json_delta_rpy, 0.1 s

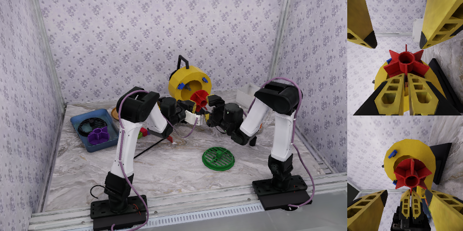R 364 -104 175, 96 28 0, 0 2 -100, 71. L 396 -51 162, 64 -77 -5, -4 3 -100, 4. Camera -735 226 941, 80 -13 -58, -16 -99 0

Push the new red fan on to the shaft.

{"right": {"position": {"x": 3.0, "y": 0.3, "z": -0.4}, "rotation": {"roll": 0.1, "pitch": 0.2, "yaw": -0.1}, "grip": 0.78}, "left": {"position": {"x": 0.0, "y": -0.1, "z": -0.3}, "grip": 0.00}}
